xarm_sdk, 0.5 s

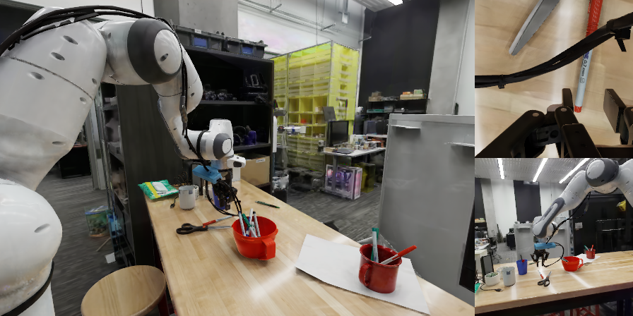R 650 110 63, 6 3 -100, 28 96 4, 34. Camera -44 -406 432, 82 54 -20, 54 -84 -1
arm.set_servo_cartesian([650.0, 110.2, 63.1, 177.5, 2.8, 163.5])
arm.set_gripper_position(333)

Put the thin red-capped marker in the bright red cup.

arm.set_servo_cartesian([656.9, 111.4, 44.5, 179.9, 0.3, 159.5])
arm.set_gripper_position(330)
